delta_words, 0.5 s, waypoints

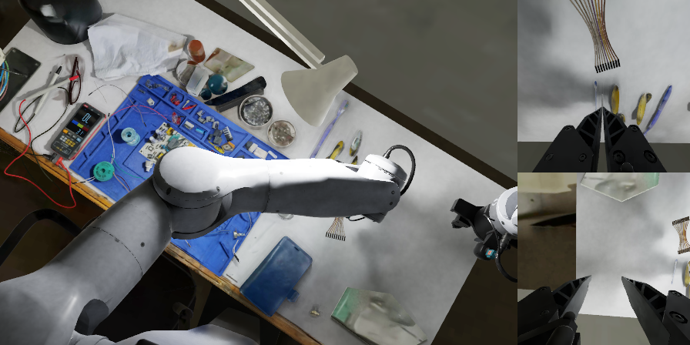R 413 833 91, -3 100 -4, -84 0 54, 45. L 233 921 226, 16 94 29, -86 0 51, 1. Camera 965, 0 97 25, 100 0 0

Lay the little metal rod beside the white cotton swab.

R right 0 tipaway 0 open 1 L right 28 down 5 near 25 tipnear 1 cw 2 close 1
